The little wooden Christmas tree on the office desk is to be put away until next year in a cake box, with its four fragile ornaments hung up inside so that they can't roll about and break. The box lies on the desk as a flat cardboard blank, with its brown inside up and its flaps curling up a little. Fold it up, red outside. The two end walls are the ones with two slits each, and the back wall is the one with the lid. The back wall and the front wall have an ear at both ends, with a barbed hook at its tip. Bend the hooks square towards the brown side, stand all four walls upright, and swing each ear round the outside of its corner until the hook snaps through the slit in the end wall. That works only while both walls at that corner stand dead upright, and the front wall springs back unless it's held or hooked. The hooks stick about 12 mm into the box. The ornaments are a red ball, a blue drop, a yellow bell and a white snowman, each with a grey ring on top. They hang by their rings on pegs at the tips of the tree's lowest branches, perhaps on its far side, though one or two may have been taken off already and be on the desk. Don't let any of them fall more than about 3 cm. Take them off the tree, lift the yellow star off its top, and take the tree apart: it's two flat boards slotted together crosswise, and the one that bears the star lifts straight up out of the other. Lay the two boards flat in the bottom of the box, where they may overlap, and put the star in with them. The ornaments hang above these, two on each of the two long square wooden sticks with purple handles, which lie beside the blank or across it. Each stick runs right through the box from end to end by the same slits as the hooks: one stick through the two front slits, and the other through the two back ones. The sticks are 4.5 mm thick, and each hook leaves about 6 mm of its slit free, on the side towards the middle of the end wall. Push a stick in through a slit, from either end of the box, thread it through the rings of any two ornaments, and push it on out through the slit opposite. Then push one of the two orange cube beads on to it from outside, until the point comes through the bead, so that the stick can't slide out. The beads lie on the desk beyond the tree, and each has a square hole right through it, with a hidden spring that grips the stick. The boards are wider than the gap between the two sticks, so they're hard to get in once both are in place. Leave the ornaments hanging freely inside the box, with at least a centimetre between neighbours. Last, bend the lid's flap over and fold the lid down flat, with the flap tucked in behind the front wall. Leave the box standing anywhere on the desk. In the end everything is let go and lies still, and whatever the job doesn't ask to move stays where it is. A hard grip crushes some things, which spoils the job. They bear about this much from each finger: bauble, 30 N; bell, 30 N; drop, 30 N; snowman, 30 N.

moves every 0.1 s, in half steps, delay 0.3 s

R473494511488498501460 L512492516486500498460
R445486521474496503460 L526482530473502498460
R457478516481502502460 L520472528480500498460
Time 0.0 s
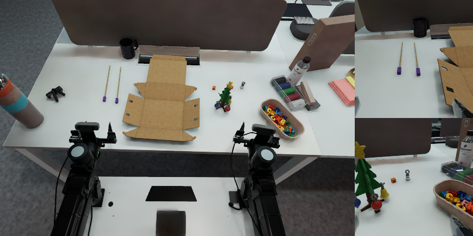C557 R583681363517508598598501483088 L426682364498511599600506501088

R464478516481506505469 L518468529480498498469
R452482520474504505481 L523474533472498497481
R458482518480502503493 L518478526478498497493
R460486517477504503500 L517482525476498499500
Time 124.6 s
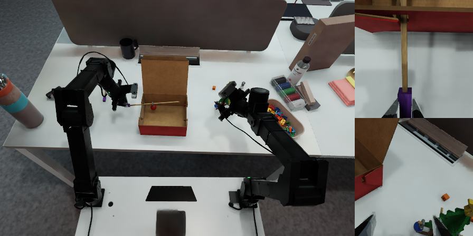C557 R551676392447544573572478565055 L446704401535594498499499400011

R535512531492516512500
R528510529493512511500
R523510525493510508500
R518506519497508505500
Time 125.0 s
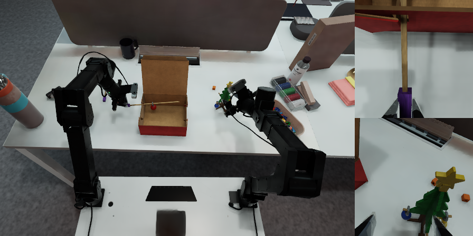C557 R560680398454546575582491556055 L446704401535594498499499400011

R512506516498506504500
R512504516498506504500
R514504514497506502500
R514502514497506502500
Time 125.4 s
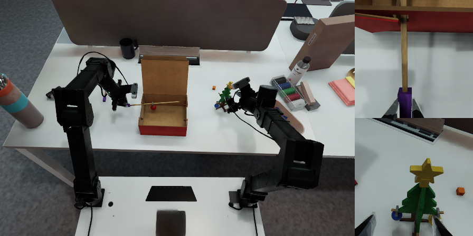C557 R564682401456547576585496552055 L446704401535594498499499400011

R513504513497504502500
R510504510
R507502505
hold
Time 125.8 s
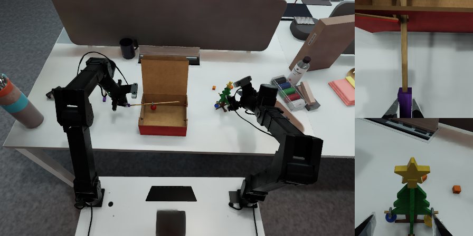C557 R566683404458548577587498549055 L446704401535594498499499400011

hold
hold
hold
hold
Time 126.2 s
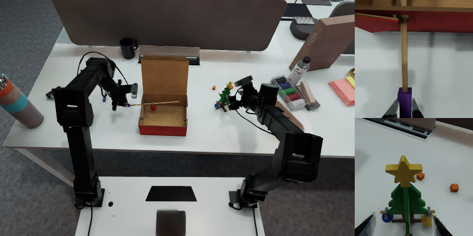C557 R567683404458548577588499548055 L446704401535594498499499400011

hold
R493510513
R485518527500500503500
R489512521
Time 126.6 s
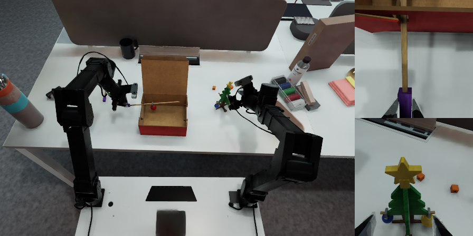C557 R567683404458548577587499549055 L446704401535594498499499400011

R492506522
R491504525
R490510523
R497504515
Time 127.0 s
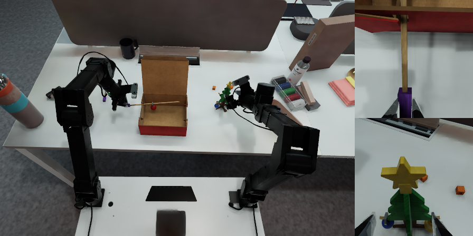C557 R564686408456548576587501549055 L446704401535594498499499400011

R497502512
R496502514
R494506515
R495506517
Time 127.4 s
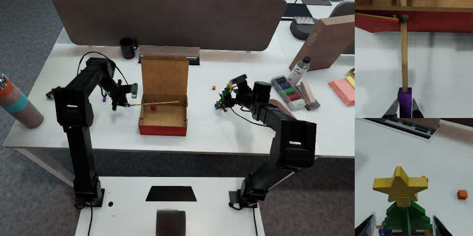C557 R563687411457548576587501549055 L446704401535594498499499400011

R495504517
R496502514
R499500508
R501498504
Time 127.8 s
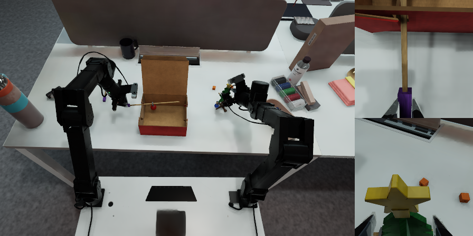C557 R561689413456548576587501549055 L446704401535594499499499400011

R502498503503502500494
R502498503503502500494
R501498502502502499488
R502502499500502500488
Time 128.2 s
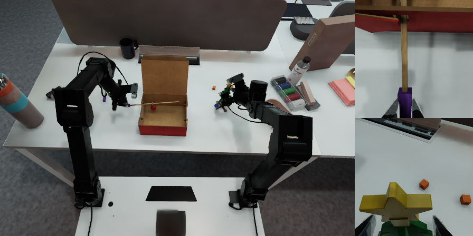C557 R561689414456548576587501549054 L446704401535594499499499400011

R500502500500502500488
R500500500500500500489
R500498500500500500492
R500498500500500500494
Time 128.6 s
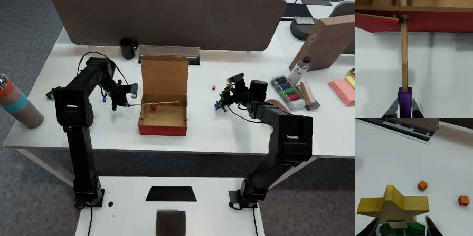C557 R561689414457547577588500548038 L446704401535594499499499400011

R500500500500500500494
R500498500500500500504
hold
hold
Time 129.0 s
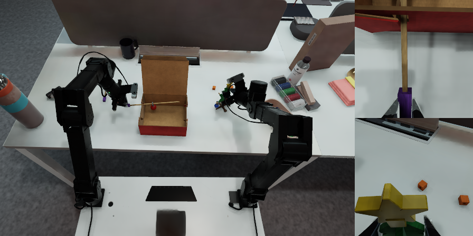C557 R561689414457547577588500548038 L446704401535594499499499400011

hold
R499500498500486500500
R499500498500472500500
R495500497500462500500
R493504495502462499500
R489504493502460499500
R491504492500460500500
